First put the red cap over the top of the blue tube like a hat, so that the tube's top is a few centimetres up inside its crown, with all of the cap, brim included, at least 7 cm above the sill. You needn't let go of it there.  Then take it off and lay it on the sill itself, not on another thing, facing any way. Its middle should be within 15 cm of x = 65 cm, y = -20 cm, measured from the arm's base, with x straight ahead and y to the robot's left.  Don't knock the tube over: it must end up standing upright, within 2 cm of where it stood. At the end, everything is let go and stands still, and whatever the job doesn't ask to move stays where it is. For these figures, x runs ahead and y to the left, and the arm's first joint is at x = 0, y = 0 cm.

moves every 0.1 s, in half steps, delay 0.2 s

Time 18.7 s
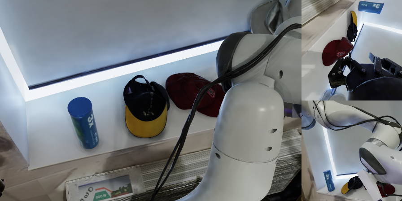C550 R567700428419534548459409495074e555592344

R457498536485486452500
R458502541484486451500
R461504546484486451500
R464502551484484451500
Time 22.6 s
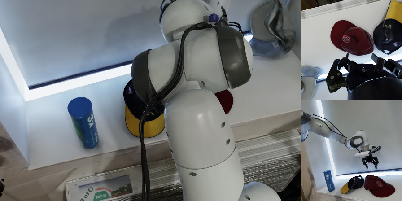C550 R545706462495599509400496494086e518598349

R485506520504494499500
R470514542506488498500
R460524566511484498500
R454536582512480497500
R459540586514480495500
R461550589515480497500
R459556590515480497500
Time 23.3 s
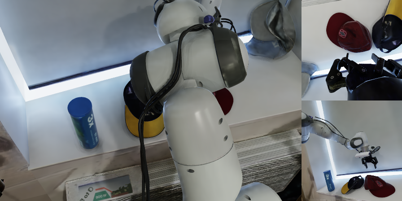C550 R539708469495599511401497487086e517601352

R468550577513484498500
R474562566512486499500
R480574557512490499500
R485588546510492500500
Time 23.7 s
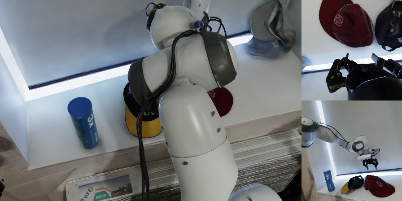C550 R533714478496599515402500479086e516609357

R490600538507494500500
R492598532506496501500
R493592529506496501500
R498570518507496503500
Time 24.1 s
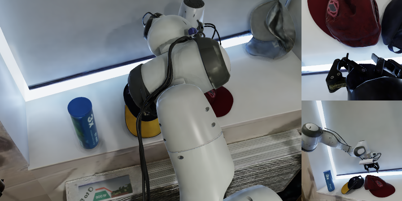C550 R531726482497599516403501477086e515617362

R503550508508496502500
R514526488507496503500
R521508471507496503500
R530500451507498503500
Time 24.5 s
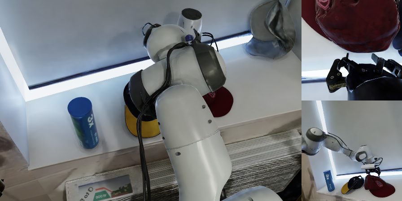C550 R531737483497599516403501477086e515623365

R533494434505498504500
R533488420505498504500
R530486412
R528484409
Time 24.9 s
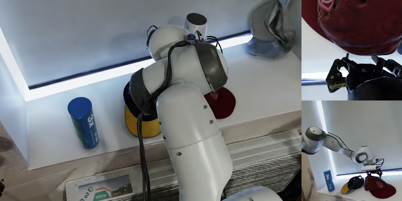C550 R536738480497598518403502476086e515621365

R526486406
R526486406
R526486406
R523486412
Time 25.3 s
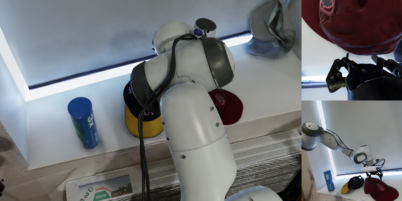C550 R542737470497598518403501476086e517614361

R522488418
R514480435
R507474449
R499448467
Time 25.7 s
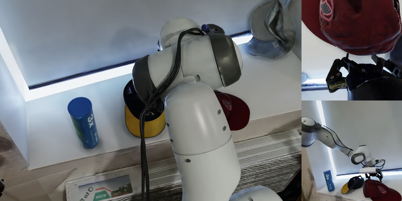C550 R547736461496598518403501476086e518607357

R497424478
R498396479504498502500
R498380475501500504500
R510392457500504517500
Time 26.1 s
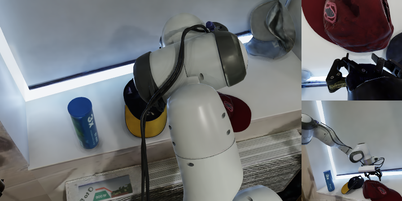C550 R548730460496598519403501476086e519603354

R521410442500508524500
R540440420500510536500
R551462410501512545500
R536480425503508537500
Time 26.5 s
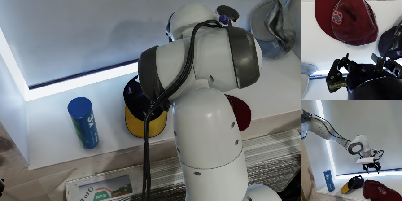C550 R550715458490598519403494478086e523595347

R535482426505508540500
R528484428506508544500
R514486442507506536500
R526484439507508539500
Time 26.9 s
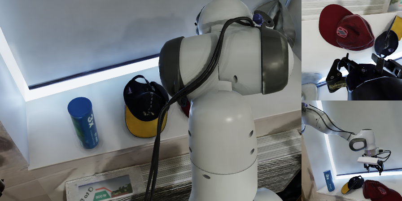C550 R559711448473594519404476485086e532590343

R530482434507510543500
R520484448508508533500
R531482443509510538500
R533480439509512542500
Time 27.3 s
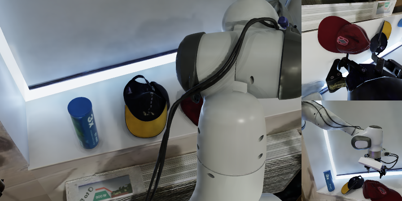C550 R564710440456588521410458489086e539588341

R524484450508510533500
R536484447509512535500
R538484443510514539500
R529490457508512530500
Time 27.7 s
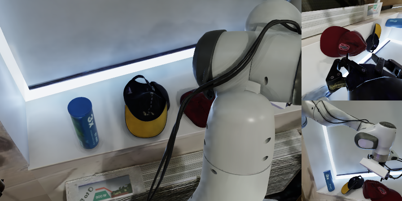C550 R570707431442578523419442493086e546588340

R541494450508514533500
R545496448507516539500
R534500460507512532500
R544514461508514533500
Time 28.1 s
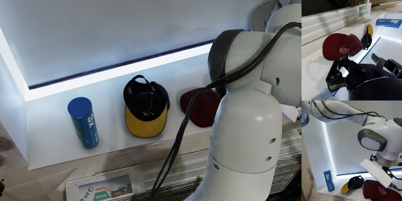C550 R576704423430566528431428496086e552588340

R546522464506514537500
R547544466506516544500
R551566465507518546500
R550588471506518549500
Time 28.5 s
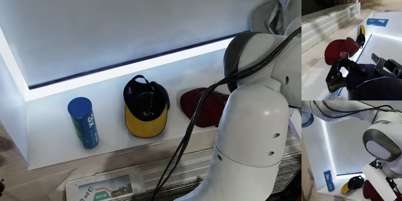C550 R581704415420550533447415500086e560593342

R545596477507516546500
R534580489506512534500
R531570496506510527500
R527556501506510523500
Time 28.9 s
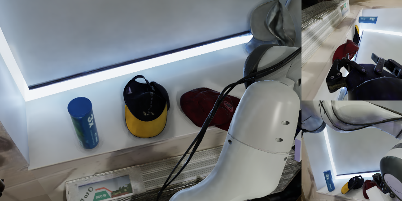C550 R587713407413529540470405503086e572605349

R524548503506510523500
R523542502506510520500
R521534503505508514500
R519532504504508509500
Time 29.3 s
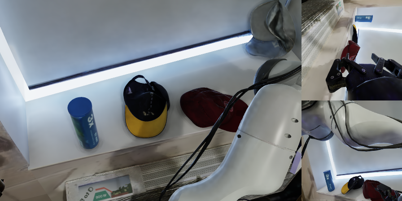C550 R590721405411516543484401503086e581617353

R518526505503508508500
R516524506503508508500
R516524506504508509500
R516526506502510511500
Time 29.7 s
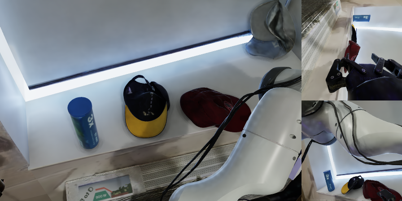C550 R592724403411510544490401503086e586623353

R515528504502510511500
R513524505500510507500
R513518508501508504500
R511514512501506502500
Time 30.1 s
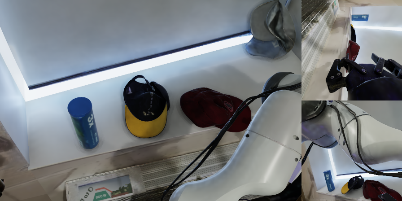C550 R592726402411505546495400502086e588627353

R509510513500506500500
R509508513500506500500
R508508512500506500500
R506510508
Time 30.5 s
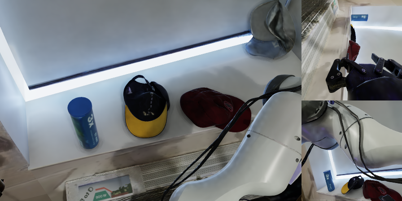C550 R593727402411504546496400502086e589629353

R503510505
R502508503
R503504501
hold
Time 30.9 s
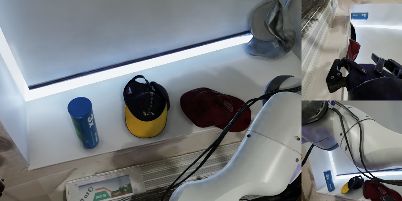C550 R594728403412503548497400502086e589629353

hold
hold
hold
hold
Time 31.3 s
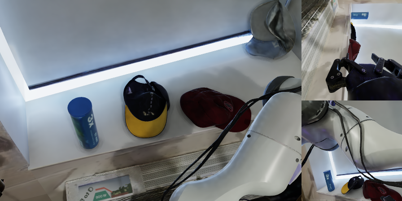C550 R594728404413504548497400502086e590630353

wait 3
R498516511501500502489
R499534520502500503489
R496552534503500505482
R494568541503500508490
R496558529503500508491
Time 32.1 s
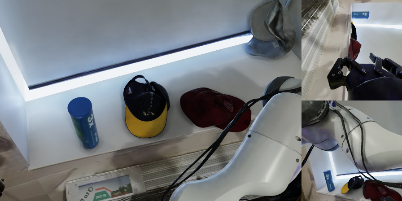C550 R594730405413503549497400501074e590631353

R486548526503498508491
R481538525506498508492
R486524522504500507493
R480516521504500507492
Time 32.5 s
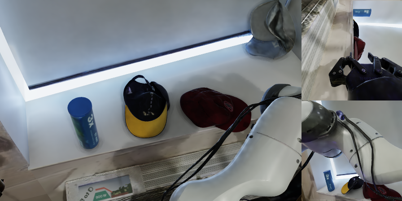C550 R591737410413500549500400500060e591639354

R480512516504500507492
R478508515503500508494
R479508512503500508500
R485508506
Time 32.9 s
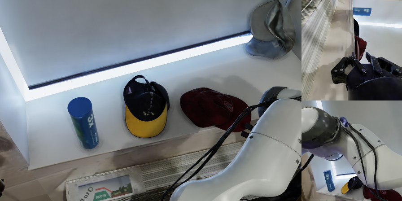C550 R588739414413496549503400498048e591642355

R486508505
R486508505
R485508506502498503500
R483508507503498505500
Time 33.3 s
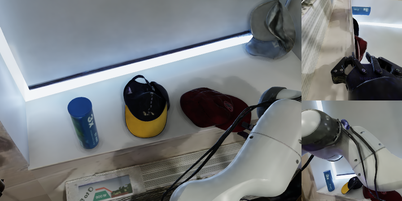C550 R586739415413494549505400497048e591643356

R486510505502498503460
R489510502502500503460
R494508499501500502460
R496508498501500502463
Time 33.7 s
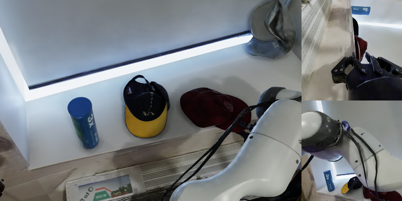C550 R584739417413492549506400496041e591643356

R495506496501498502472
R495506496501498502481
R495506496501498502490
R497508495500498500491
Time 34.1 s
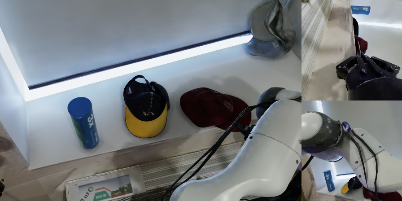C550 R584739417413492549507400496009e591644356

R497508495499498498492
R497508495499498498492
R498506497
R498506497
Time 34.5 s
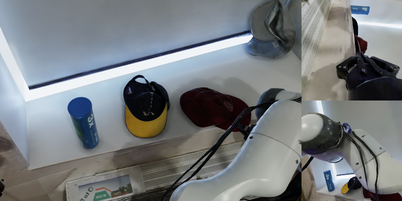C550 R584740417413490549508400495008e591645356

R498506497
R497506495
R497506495
R498506497
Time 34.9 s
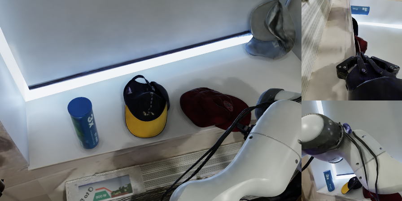C550 R584740417413491549508400495008e591645356

R498506497
R498506497
R498506497
R498506497
R498504497
R499504496
R501504497
R501488497501500502491
R501472497502500503491
R499446498506500508491
R499420498508500512491
R496386501512502511492
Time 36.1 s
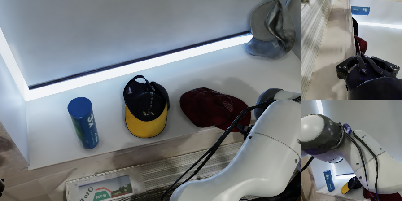C550 R583740417413491548508400495008e590645357

R493360504513504508493
R489336505517504503494
R482318505517506500500
R481346501514506500500
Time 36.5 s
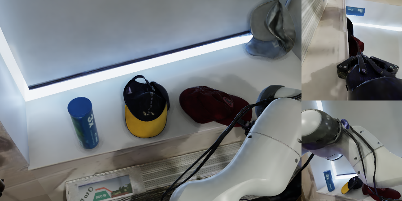C550 R583730417413485547512401491004e589640356

R464348493514502500500
R448350484514500500496
R419354473514494503496
R396356464509488503496
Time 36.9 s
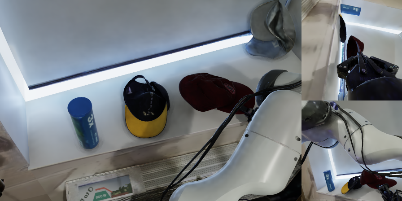C550 R581713419412485546510402486004e585626355

R415386468508490504496
R418400468508492504496
R424410467507492503496
R420412464505490504496
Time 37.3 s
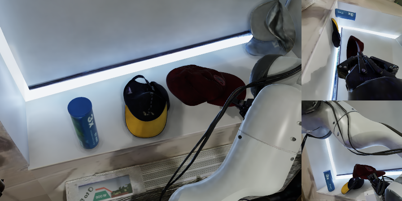C550 R569699416409484539510402484004e578614353

R438424472505494504496
R435422472504492502496
R429420470506490501496
R420416467506488501496
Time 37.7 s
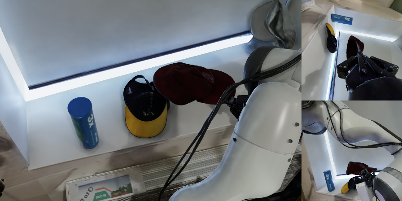C550 R559693413407483533513402484004e573607351

R436426473506492501496
R430426472504492499496
R425426468503492501496
R416424465503490501496
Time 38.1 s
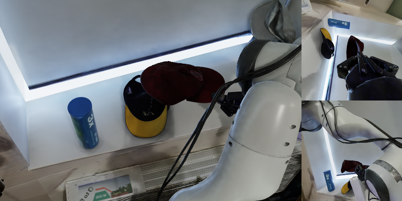C550 R549687410405482527514402484004e568601349

R432432471504492502496
R427438470503492501496
R421444469501494502496
R410448464501492502496
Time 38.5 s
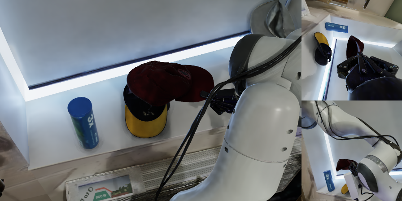C550 R539682407404482521514402485004e562596346

R429452470502494503496
R427456470
R429458470504498502496
R428460472504498502496
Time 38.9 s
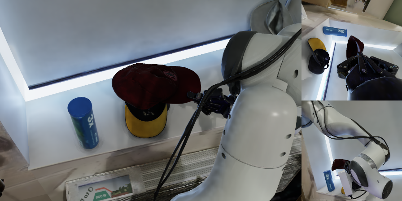C550 R528680403403482516515402486004e558592343

R433460475
R451460485
R459462489504504502496
R466462492505504504496
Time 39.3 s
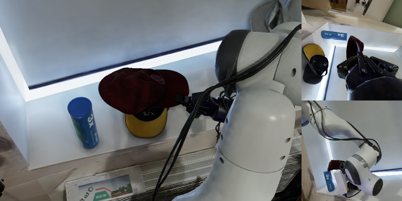C550 R519680400402483512516402487004e555590341

R468462492505504504496
R469462494505504504496
R471462496507504503496
R473462496507504503496
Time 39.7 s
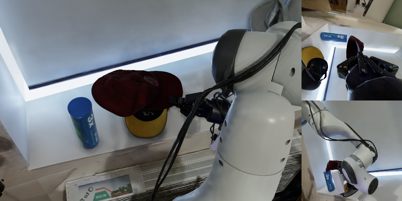C550 R514679398402483511516402488004e553589340

R473462496505506504496
R476462497505506504496
R482464498505506504496
R486464500504506502496
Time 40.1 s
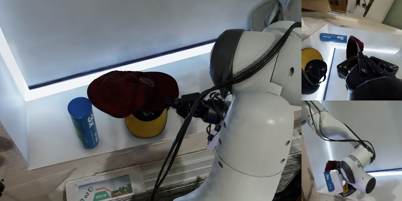C550 R511679397402483510516402488004e552588339

R489464502504506502496
R491462501505506504496
R492462503505506504496
R492462503505506504496
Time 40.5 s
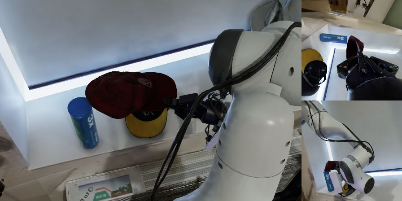C550 R510679397402483510515402488004e552588339

R496466501504504502496
R499474498
R503484501
R506492501
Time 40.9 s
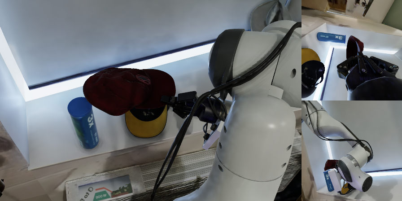C550 R509676397402482511516402485004e551586337

R504500502
R502504503
R499504503
R499504503
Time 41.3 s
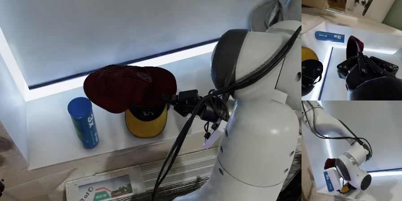C550 R509674397402482513516403484003e552585334

R499504503
R499504503
R499504503
R499504503
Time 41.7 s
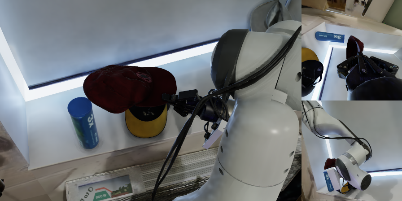C550 R509674397402482513516402485003e552585334

R499504503
R499504503
R499504503
hold
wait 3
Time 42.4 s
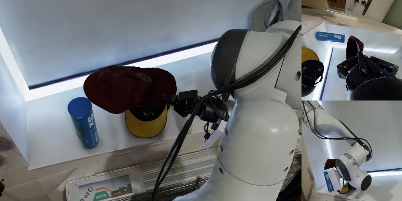C550 R509675397402482513516402486003e552585335

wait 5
R480498492
R458496485
R431496477
R411496468
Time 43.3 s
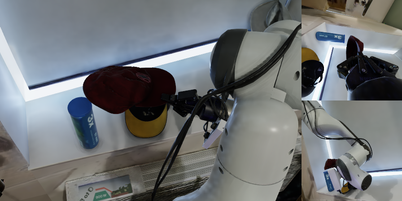C550 R508675397402482512516402486003e551585335

R420496467
R419496466
R420496464502504496496
R435496469502506496496
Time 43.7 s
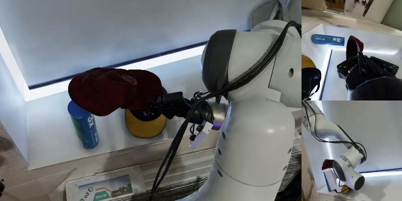C550 R497675395403480510519403486003e548585335

R441510470502504496496
R448524470502504496496
R463546477502504496496
R476564482502504496496
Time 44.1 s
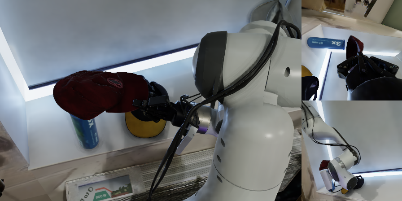C550 R486676392403480510519403486003e544584334

R491556490
R497560495
R499558498
R499552503
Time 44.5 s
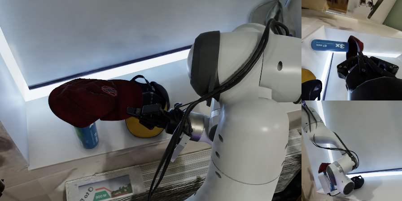C550 R483683389403481511518403485003e543586338

R499546503
R497538502
R497530502
R497524499
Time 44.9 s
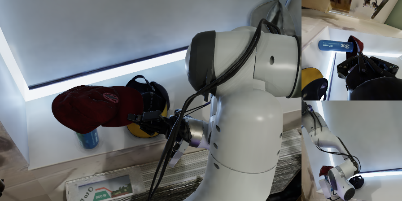C550 R483690389402482512516402485003e543590344

R497516499
R497514499
R497514499
R499516498
